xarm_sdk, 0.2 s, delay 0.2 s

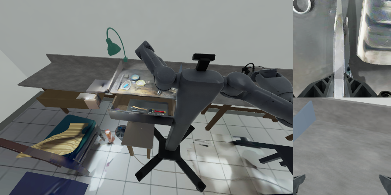R 350 -408 261, 76 30 -57, 35 -93 -2, 82. L 387 204 22, 0 0 -100, -21 -98 0, 11. Camera -533 233 810, 69 9 -72, 13 -99 0
right.set_servo_cartesian([350.2, -407.6, 260.7, -177.7, -55.2, 18.9])
right.set_gripper_position(844)
left.set_servo_cartesian([386.9, 204.5, 22.0, 179.9, -0.1, -12.1])
left.set_gripper_position(111)

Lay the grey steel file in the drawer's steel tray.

left.set_servo_cartesian([387.0, 203.3, 32.1, 180.1, -0.1, -12.6])
left.set_gripper_position(0)
